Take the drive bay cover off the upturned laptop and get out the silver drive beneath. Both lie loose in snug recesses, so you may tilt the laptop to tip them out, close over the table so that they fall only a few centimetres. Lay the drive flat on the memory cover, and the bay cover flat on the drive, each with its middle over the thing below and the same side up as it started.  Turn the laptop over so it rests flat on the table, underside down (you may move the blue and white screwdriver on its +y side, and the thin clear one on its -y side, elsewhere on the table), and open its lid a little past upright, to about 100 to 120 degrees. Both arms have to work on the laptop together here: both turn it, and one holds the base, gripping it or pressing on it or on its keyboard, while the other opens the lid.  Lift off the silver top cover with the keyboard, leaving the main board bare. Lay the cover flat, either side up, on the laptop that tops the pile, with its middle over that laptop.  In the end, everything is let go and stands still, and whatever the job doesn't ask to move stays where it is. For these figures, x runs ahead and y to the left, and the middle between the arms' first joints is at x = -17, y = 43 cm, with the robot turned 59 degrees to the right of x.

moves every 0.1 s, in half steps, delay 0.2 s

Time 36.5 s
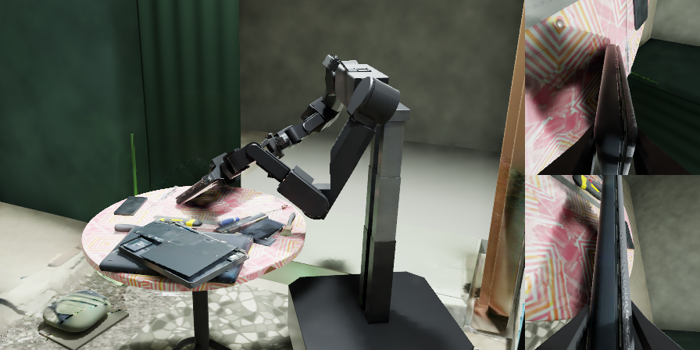C520 R495673762416537460449419530032e566641850 L460675709444557560450419530033e548677659

R502542534518488522490 L541546510514486520500
R503542530516490522490 L537548510514490520500
R503544526516492524490 L533548508514492520500e588518504
R501548524514494524490 L527550507514494520500e575510492
R502550522512496523490 L525552507510496519500
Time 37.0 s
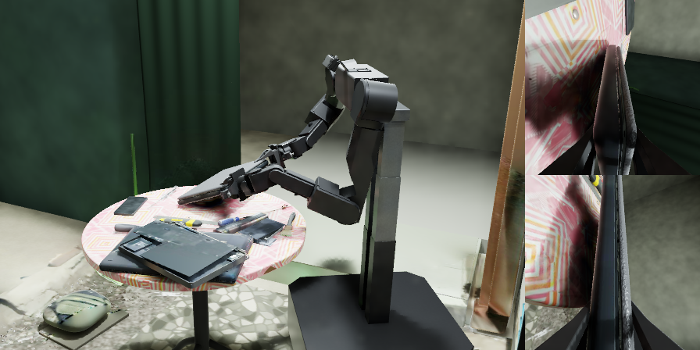C520 R496683767415524453465407514032e570640852 L468685711426536557466407514032e573687669

R498532518509498513490 L520534504505496511518
R495512513506500505490 L514516500502500500518
R493500509e504496502 L530490485500502498492e522498464
R493500511 L550476469500500500492e539498452
R493498511 L563468457496502504492
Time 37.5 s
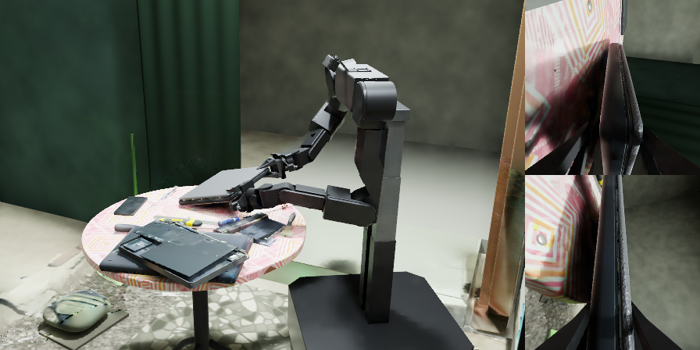C520 R498690769415516450477403509032e573645849 L473691712421524556475403507044e586688668

R497516512509502513490 L559484492496502498492
R501534510512502521490 L549498529495504491492
R501546508510504521490 L546508555495508489492
R499542510510502521490 L547508565497508490492
R495526513509502513490 L529504545499506494494
